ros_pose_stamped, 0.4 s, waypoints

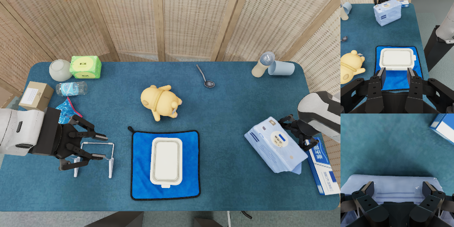R 482 -441 56, -21 23 -95, -74 -67 0, 85. L 322 208 332, 6 -69 -72, -100 -9 0, 38. Camera 239 8 849, 36 4 -93, 11 -99 0
right_pose: {position: {x: 0.4825, y: -0.4411, z: 0.0560}, orientation: {x: -0.904, y: 0.399, z: 0.142, w: 0.064}}
right_gripper: {position: 0.0847}
left_pose: {position: {x: 0.3223, y: 0.2075, z: 0.3315}, orientation: {x: 0.683, y: -0.627, z: 0.276, w: 0.252}}
left_gripper: {position: 0.0384}

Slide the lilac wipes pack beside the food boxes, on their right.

right_pose: {position: {x: 0.4354, y: -0.4041, z: 0.0562}, orientation: {x: -0.830, y: 0.537, z: 0.126, w: 0.084}}
right_gripper: {position: 0.0850}
left_pose: {position: {x: 0.3224, y: 0.2078, z: 0.3314}, orientation: {x: 0.684, y: -0.627, z: 0.276, w: 0.251}}
left_gripper: {position: 0.0387}
